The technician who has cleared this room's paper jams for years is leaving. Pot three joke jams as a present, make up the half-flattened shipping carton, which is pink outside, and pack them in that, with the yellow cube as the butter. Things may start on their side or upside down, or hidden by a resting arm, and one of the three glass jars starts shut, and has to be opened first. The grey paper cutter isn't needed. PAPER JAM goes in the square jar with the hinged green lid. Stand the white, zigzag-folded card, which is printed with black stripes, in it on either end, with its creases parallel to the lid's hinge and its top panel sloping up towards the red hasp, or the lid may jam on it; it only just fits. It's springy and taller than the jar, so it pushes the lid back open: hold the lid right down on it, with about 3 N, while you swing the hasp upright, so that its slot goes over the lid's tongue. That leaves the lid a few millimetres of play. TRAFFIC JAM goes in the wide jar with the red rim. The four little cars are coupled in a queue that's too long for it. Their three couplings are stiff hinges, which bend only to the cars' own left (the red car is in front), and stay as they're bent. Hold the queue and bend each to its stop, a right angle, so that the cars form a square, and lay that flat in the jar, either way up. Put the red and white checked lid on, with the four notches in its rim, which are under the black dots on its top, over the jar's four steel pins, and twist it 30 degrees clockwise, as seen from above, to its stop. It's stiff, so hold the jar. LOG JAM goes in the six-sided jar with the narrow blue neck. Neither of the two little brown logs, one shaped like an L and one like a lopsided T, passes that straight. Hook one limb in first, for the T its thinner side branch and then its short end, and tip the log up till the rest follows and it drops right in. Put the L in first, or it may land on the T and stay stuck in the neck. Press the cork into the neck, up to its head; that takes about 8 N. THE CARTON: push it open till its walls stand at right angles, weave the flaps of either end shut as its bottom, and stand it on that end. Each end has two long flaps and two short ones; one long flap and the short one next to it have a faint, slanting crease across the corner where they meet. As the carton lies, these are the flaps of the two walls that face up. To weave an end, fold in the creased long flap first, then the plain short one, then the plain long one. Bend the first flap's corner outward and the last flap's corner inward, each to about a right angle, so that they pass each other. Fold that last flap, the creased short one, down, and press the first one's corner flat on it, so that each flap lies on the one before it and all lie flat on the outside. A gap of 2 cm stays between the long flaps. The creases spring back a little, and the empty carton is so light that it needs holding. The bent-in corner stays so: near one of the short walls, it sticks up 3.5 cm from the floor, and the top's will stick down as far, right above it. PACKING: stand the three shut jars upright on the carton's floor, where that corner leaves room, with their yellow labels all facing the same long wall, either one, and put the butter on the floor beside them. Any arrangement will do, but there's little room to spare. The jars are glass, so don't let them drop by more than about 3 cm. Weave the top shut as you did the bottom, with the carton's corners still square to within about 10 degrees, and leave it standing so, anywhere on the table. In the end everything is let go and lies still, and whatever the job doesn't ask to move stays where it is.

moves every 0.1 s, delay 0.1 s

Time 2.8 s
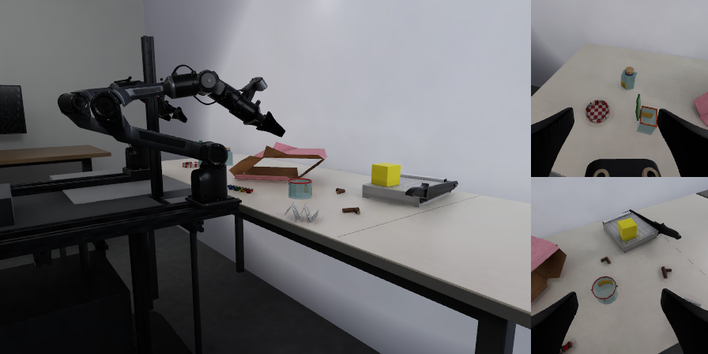C510 R510510512579554528528509404100 L405507658551550570580504440100

R502497498 L502497500
R502497499 L501497500
R502497499 L501497501
R502497499 L502497501499500501500
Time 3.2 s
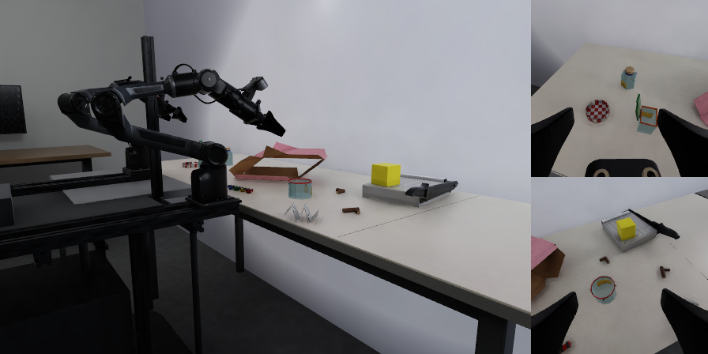C510 R510510511579555527527508404100 L405507658551551570580504440100

R502497499 L502497501
R502497499 L501497501
R502497499 L501497501
R502497498 L501497501499500500500
